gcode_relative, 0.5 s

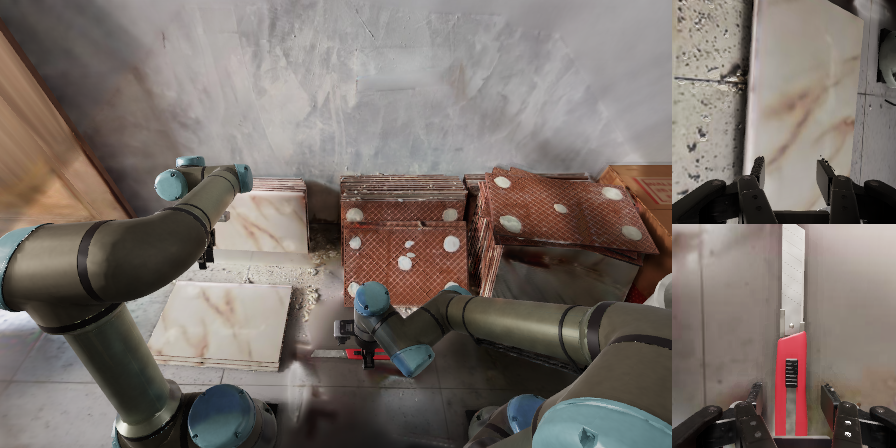R 202 6 20, 0 0 -100, 100 1 0, 56. L 420 501 137, -51 -1 -86, -86 -4 51, 50. Camera -128 58 930, 67 4 -74, 4 -100 -3

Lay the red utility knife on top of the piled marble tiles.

T1 G91 G1 X0.1 Y-0.4 Z-0.3 A-0.1 B0.0 C-0.3 S0.5
T2 G91 G1 X-35.1 Y132.1 Z54.6 A0.6 B-9.6 C11.1 S49.3
